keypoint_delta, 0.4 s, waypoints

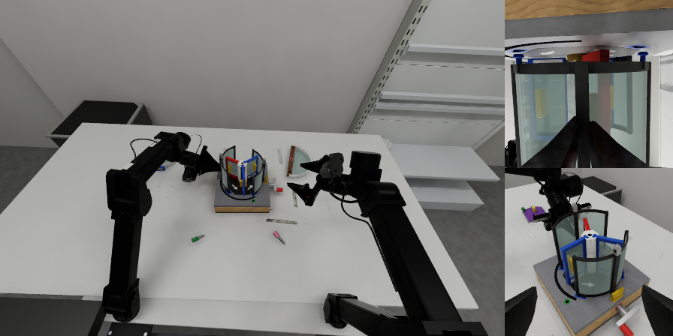R 152 484 380, -76 38 52, 57 1 82, 87. L -109 612 509, 95 28 -12, 12 -1 99, 10. Camera 739, 3 77 64, 100 -3 0

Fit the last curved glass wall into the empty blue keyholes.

R500500500497500496503500504 L503499500500494489502494509
